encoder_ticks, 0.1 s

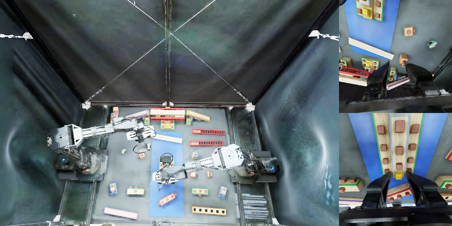R joints 10 30 -6 0 65 100, -92 1 42, 1 0 -100, 1 -100 0, 38. L joints 21 -1 19 0 67 94, 135 135 149, 2 -10 -99, -27 96 -10, 37. Camera -248 -11 1233, 45 0 -89, 1 -100 1
2159,2391,1982,2048,2784,3188,38,2286,2032,2261,2044,2808,3123,37

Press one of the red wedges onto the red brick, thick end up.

2159,2391,1982,2048,2784,3188,36,2286,2032,2261,2044,2808,3123,39
